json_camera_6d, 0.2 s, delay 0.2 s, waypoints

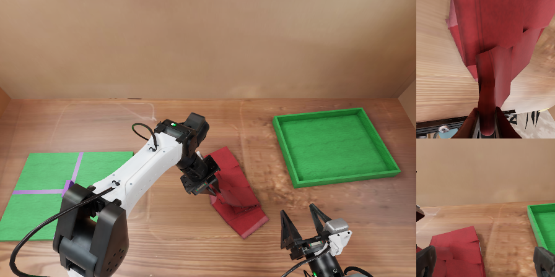R 213 174 585, -25 -80 55, 96 -11 27, 76. L 20 145 694, 51 65 57, 79 -62 0, 11. Camera 783, 0 -55 -83
{"right": {"position": [0.213, 0.174, 0.585], "rotation": [0.158, -0.592, -0.790, 0.956, -0.108, 0.272], "gripper": 0.076}, "left": {"position": [0.020, 0.145, 0.694], "rotation": [-0.351, -0.443, 0.825, 0.786, -0.618, 0.003], "gripper": 0.011}}

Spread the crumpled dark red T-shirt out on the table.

{"right": {"position": [0.212, 0.172, 0.582], "rotation": [0.135, -0.586, -0.799, 0.960, -0.122, 0.252], "gripper": 0.036}, "left": {"position": [-0.025, 0.130, 0.690], "rotation": [-0.046, -0.698, 0.715, 0.972, -0.195, -0.128], "gripper": 0.000}}
